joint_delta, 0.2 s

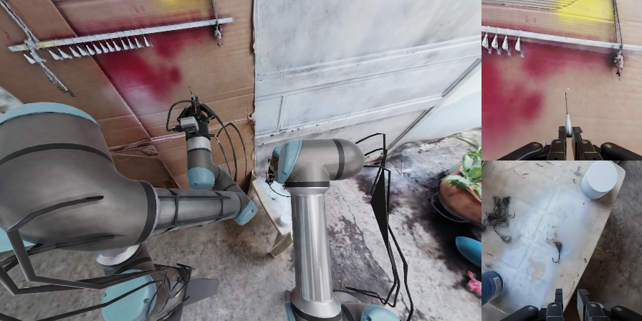R joints 96 -27 90 -149 -85 -49, 618 -86 199, -8 8 -99, -82 57 11, 20. L joints 45 -70 126 -259 -31 196, 576 241 849, 94 26 20, 25 -96 7, 10. Camera 72 -6 1214, 57 11 -81, 12 -99 -6

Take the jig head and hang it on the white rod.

R496602450450501495501 L575446410582445628490
